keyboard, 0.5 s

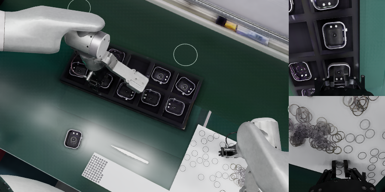R 249 935 102, -1 100 -1, -100 -1 -1, 16. L -123 908 319, 2 100 -1, -44 0 -90, 19. Camera 953, 0 96 28, 100 0 0

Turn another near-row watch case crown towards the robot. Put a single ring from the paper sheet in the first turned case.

R> d1 r25 w1 x5 L> a1 r1 e57 z6
